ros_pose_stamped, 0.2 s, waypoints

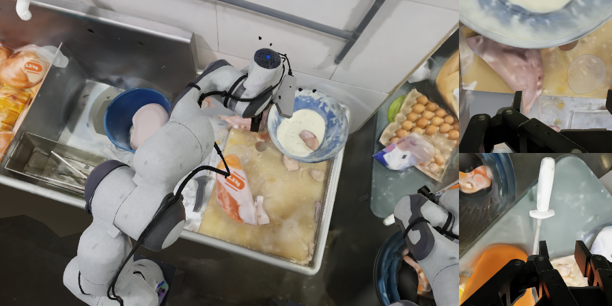R 485 -546 409, 17 -16 -97, 66 75 -1, 34. L 622 68 449, -2 0 -100, -99 -11 2, 88. Camera 154 30 1518, 29 8 -95, 27 -96 0
right_pose: {position: {x: 0.4853, y: -0.5457, z: 0.4093}, orientation: {x: 0.348, y: 0.930, z: -0.045, w: 0.106}}
right_gripper: {position: 0.0340}
left_pose: {position: {x: 0.6219, y: 0.0680, z: 0.4491}, orientation: {x: 0.746, y: -0.666, z: -0.009, w: 0.008}}
left_gripper: {position: 0.0883}

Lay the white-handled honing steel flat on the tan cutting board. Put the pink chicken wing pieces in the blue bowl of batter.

right_pose: {position: {x: 0.5073, y: -0.5770, z: 0.3863}, orientation: {x: 0.380, y: 0.917, z: -0.047, w: 0.117}}
right_gripper: {position: 0.0297}
left_pose: {position: {x: 0.6180, y: 0.0957, z: 0.4425}, orientation: {x: 0.771, y: -0.637, z: 0.000, w: -0.001}}
left_gripper: {position: 0.0884}
